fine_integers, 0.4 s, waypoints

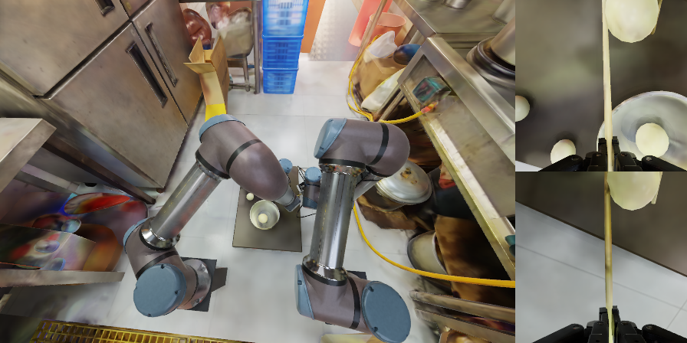R 523 -273 208, 19 -25 -95, 91 40 8, 6. L 460 5 205, -16 24 -96, -92 -40 5, 7. Camera 73 13 1197, 49 6 -87, 7 -100 -3
52310,-27345,20803,15611,23647,-1448,610,46040,538,20462,-25005,16484,4075,703

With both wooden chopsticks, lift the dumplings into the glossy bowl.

49861,-16132,26783,8898,23992,671,42,34975,6229,24467,-28049,11390,5314,42
